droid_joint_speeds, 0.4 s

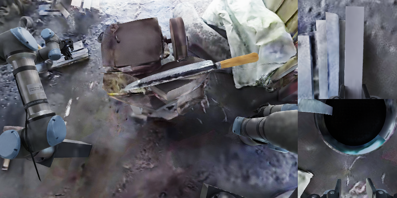R joints -90 -134 -128 -1 102 116, 482 -532 264, 11 20 -97, -90 43 -2, 42. L joints -53 -168 -77 -25 91 95, 624 758 68, -1 1 -100, -85 -53 0, 27. Camera 162 -217 1431, 21 21 -96, 30 -95 -14

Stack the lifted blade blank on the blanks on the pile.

[-0.29, 0.02, 0.13, -0.06, -0.04, -0.12, 0.52, 0.00, 0.00, 0.00, 0.00, 0.00, 0.00, 1.00]
